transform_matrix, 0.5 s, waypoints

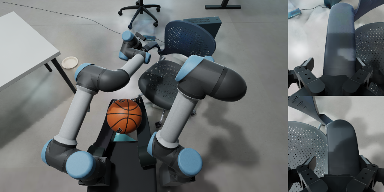R 606 -489 647, 29 -24 -93, -65 -76 0, 85. L 918 -51 634, 39 -37 -84, -70 -72 -1, 85. Camera -123 -32 1622, 51 -2 -86, -3 -100 0
right matrix: 0.707 -0.645 0.290 0.606 -0.598 -0.764 -0.242 -0.489 0.378 -0.003 -0.926 0.647; gripper: 0.085
left matrix: 0.599 -0.698 0.392 0.918 -0.591 -0.716 -0.371 -0.051 0.540 -0.009 -0.842 0.634; gripper: 0.085

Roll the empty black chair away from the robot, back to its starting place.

right matrix: 0.708 -0.640 0.298 0.632 -0.594 -0.768 -0.239 -0.469 0.382 -0.008 -0.924 0.648
left matrix: 0.609 -0.689 0.393 0.939 -0.588 -0.725 -0.358 -0.018 0.532 -0.013 -0.847 0.626
